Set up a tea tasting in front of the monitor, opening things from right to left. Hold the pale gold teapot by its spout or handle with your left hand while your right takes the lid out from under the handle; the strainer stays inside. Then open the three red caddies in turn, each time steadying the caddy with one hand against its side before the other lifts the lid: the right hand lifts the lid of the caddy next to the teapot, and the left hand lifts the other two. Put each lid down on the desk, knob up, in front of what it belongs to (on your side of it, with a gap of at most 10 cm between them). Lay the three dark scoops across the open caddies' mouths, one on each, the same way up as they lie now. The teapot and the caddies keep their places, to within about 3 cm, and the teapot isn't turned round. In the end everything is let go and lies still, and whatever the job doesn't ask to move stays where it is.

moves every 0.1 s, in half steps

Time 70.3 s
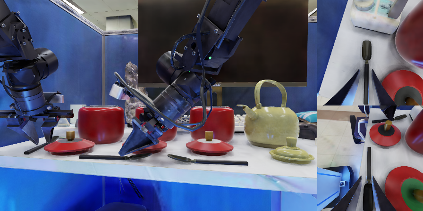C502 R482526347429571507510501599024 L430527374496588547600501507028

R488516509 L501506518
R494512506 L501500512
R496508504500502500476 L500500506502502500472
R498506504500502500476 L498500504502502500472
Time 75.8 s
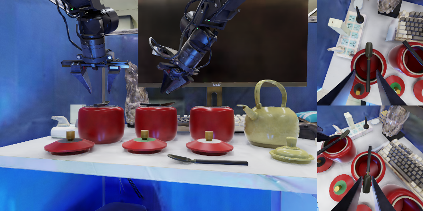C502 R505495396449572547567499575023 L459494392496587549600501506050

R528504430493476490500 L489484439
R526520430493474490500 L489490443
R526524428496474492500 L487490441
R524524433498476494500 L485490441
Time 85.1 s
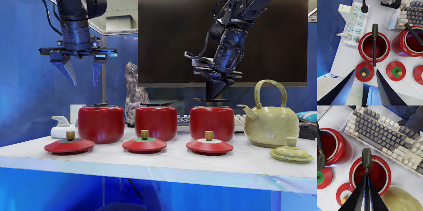C502 R537501400476587543589502545009 L455491376496587549600501506050

R507524510
R507514510
R507506510504502498516
R506504508502502498516
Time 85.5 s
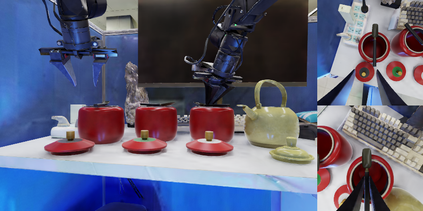C502 R537503400476587544590502544017 L455491376496587549600501506050

R508504506502502496511
R508504506
R508504506
R508504506
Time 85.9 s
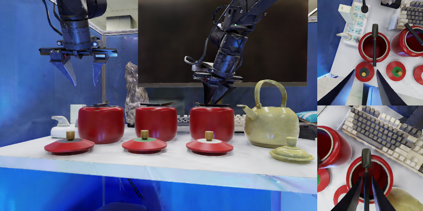C502 R538503401477587544590502544023 L455491376496587549600501506050

R510472495502502498527
R511438483502502498527
R512440471502500500514
R512456467
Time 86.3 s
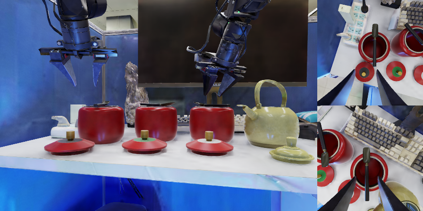C502 R539496397478587545590501543049 L455491376496587549600501506050

R508478471
R505488478
R503484482
R503482486
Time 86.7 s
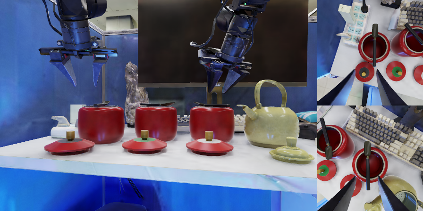C502 R541494393478587544590501543049 L455491376496587549600501506050

R501484488
R503486488
R503486486
R501488490
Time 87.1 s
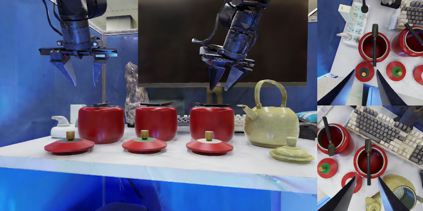C502 R542493390478587544590501543049 L455491376496587549600501506050

R500490496
R500492500
R498492500
R498492500
R498492500
R500494500
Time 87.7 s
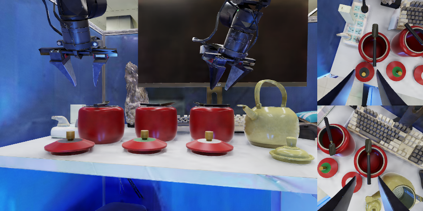C502 R542492390478587544590501543049 L455491376496587549600501506050

R500494500
hold
hold
hold
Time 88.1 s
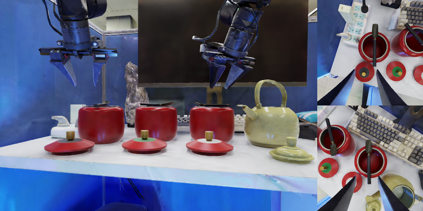C502 R542492390478587545590501543049 L455491376496587549600501506050

hold
hold
hold
hold
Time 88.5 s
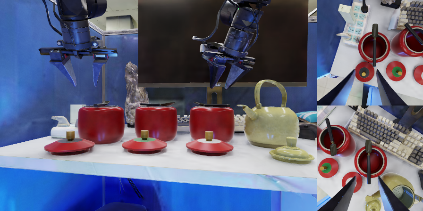C502 R542492390478587545590501543049 L455491376496587549600501506050

hold
hold
hold
hold
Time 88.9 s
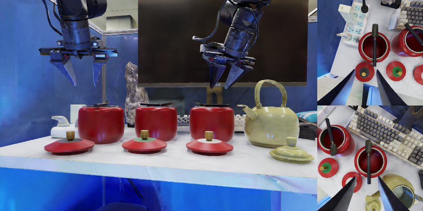C502 R542492390478587545590501543049 L455491376496587549600501506050

hold
hold
hold
hold
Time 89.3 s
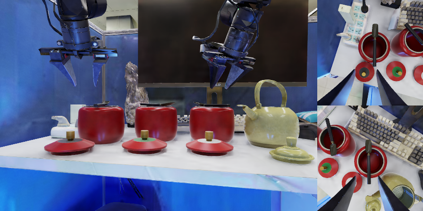C502 R542492390478587545590501543049 L455491376496587549600501506050

done
